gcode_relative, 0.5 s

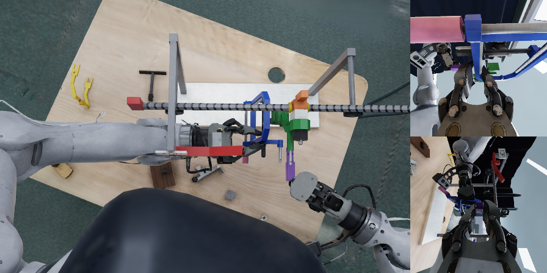R 293 -147 269, 17 99 -1, -1 1 100, 16. L 362 -56 222, 36 -92 16, 93 37 3, 14. Camera 193 9 1092, 15 6 -99, 37 -93 0

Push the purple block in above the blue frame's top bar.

T1 G91 G1 X0.2 Y0.0 Z-0.3 A0.0 B0.0 C0.0 S0.0
T2 G91 G1 X0.0 Y-2.6 Z0.0 A-0.2 B0.1 C0.0 S0.0
